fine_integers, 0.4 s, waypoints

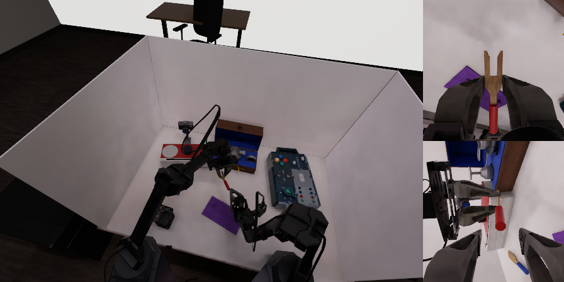R 298 -66 147, 88 35 -31, -29 -11 -95, 41. L 411 -18 113, -22 -8 -97, 37 -93 0, 23. Camera -66 26 987, 63 3 -78, 9 -100 3
29824,-6567,14673,-16239,11107,-7978,4137,41057,-1793,11299,30236,5804,-3596,2329

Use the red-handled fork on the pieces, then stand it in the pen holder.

31945,-5917,13642,-16285,11229,-8044,4186,41042,-1821,11320,30229,5824,-3561,0
